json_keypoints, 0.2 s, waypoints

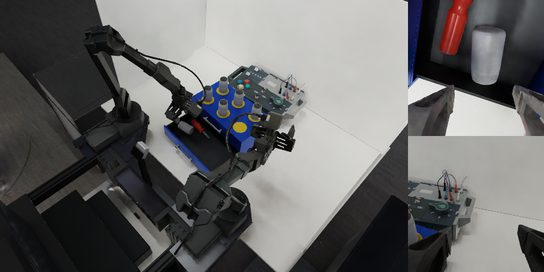R 308 -247 289, 96 19 -21, 21 -97 10, 66. L 184 161 105, 13 3 -99, -98 -16 -13, 58. Camera -356 -521 1102, 43 43 -80, 71 -71 0
{"right": {"points": [193.1, -269.5, 314.5, 299.0, -204.9, 285.0, 317.5, -288.8, 293.9]}, "left": {"points": [168.8, 157.4, 224.2, 146.1, 155.1, 100.2, 222.4, 167.8, 110.4]}}

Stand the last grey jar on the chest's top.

{"right": {"points": [193.2, -269.5, 314.8, 299.0, -204.6, 285.2, 317.6, -289.0, 294.3]}, "left": {"points": [171.7, 153.0, 215.2, 150.5, 149.5, 91.0, 226.1, 161.9, 101.8]}}
